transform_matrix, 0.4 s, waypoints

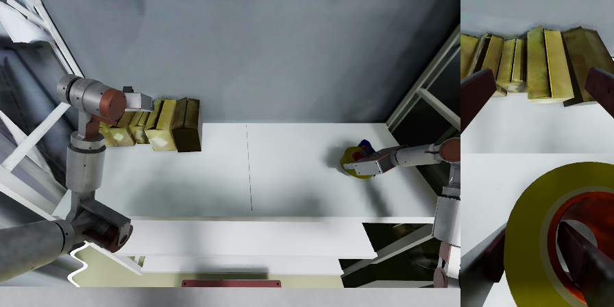R 540 -458 65, 51 28 -81, 46 -89 -2, 40. L 657 328 243, 75 0 -66, -1 -100 -1, 84. Base. Head 0 48. Camera 63 3 660, 67 0 -75, 0 -100 0
right matrix: 0.728 0.457 0.511 0.540 0.363 -0.889 0.278 -0.458 0.582 -0.017 -0.813 0.065; gripper: 0.040
left matrix: 0.662 -0.005 0.750 0.657 -0.009 -1.000 0.000 0.328 0.750 -0.007 -0.662 0.243; gripper: 0.084
base: 0.000 0.000 0.000
head: 0.000 0.836

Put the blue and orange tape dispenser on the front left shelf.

right matrix: 0.637 0.627 0.448 0.526 0.504 -0.779 0.373 -0.327 0.583 -0.012 -0.812 0.074; gripper: 0.000
left matrix: 0.666 -0.003 0.746 0.657 -0.005 -1.000 0.001 0.329 0.746 -0.005 -0.666 0.240
base: 0.000 0.000 -0.001
